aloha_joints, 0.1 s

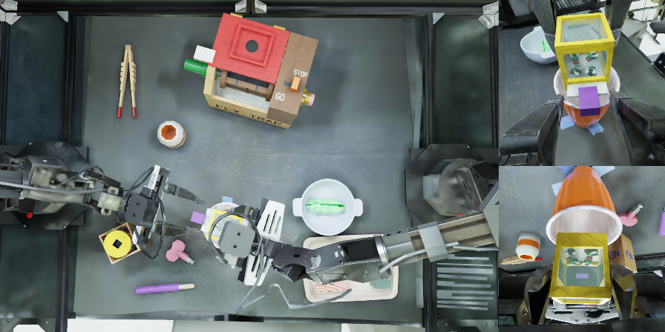R joints 19 8 15 -45 36 67, -82 39 162, 20 68 -71, -96 29 1, 52. L joints -2 -15 64 26 -30 -18, -63 102 146, -26 -89 -36, -96 29 0, 46. Camera -8 -1 910, 6 0 -100, 1 -100 0
[-0.035, -0.265, 1.124, 0.462, -0.522, -0.312, 0.71, 0.328, 0.139, 0.253, -0.791, 0.636, 1.176, 0.81]

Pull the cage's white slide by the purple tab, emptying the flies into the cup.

[-0.035, -0.263, 1.126, 0.456, -0.524, -0.305, 0.65, 0.328, 0.139, 0.254, -0.791, 0.636, 1.176, 0.63]
